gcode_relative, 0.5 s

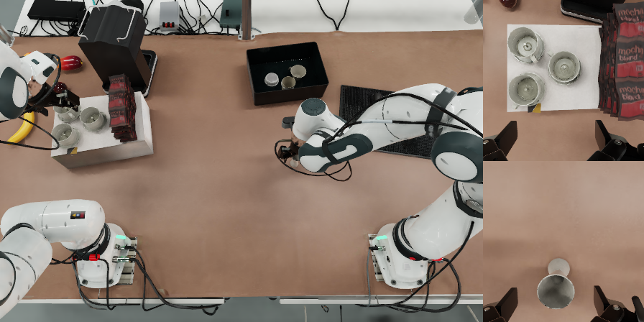R 306 -182 56, -4 0 -100, 9 -100 0, 88. L 348 588 345, 17 3 -98, 16 -99 0, 89. Camera -191 18 1187, 40 1 -92, 0 -100 -1

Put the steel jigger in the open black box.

T1 G91 G1 X-0.1 Y-0.3 Z0.6 A0.1 B0.1 C-0.2 S83.3
T2 G91 G1 X0.0 Y0.0 Z0.0 A0.0 B0.0 C0.0 S89.6
